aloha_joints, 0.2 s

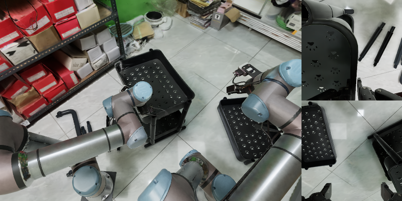R joints 46 -125 111 -94 -71 -42, 375 -359 599, 45 1 -89, -2 100 0, 88. L joints 32 -108 123 -106 -65 -87, 395 130 421, 37 21 -91, -50 87 0, 11. Camera -97 14 1209, 55 3 -83, 6 -100 0
[0.557, -1.880, 2.145, -1.850, -1.139, -1.521, 0.12, 0.795, -2.189, 1.933, -1.642, -1.245, -0.725, 1.00]

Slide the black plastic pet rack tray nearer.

[0.634, -1.827, 2.112, -1.908, -1.142, -1.429, 0.00, 0.795, -2.189, 1.933, -1.642, -1.245, -0.725, 1.00]
